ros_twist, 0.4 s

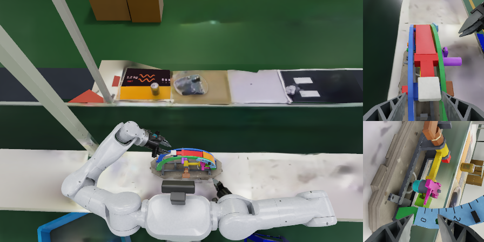R 221 -172 152, 78 42 -47, 37 31 88, 23. L 345 75 280, -1 -73 -68, -100 0 2, 35. Camera -124 -32 1317, 53 4 -85, 3 -100 -2

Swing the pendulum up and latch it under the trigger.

right_twist: {linear: {x: 0.027, y: 0.039, z: -0.026}, angular: {x: 0.07, y: -0.02, z: -0.13}}
right_gripper: {position: 0.024}
left_twist: {linear: {x: 0.000, y: 0.000, z: 0.000}, angular: {x: 0.00, y: 0.00, z: 0.00}}
left_gripper: {position: 0.035}
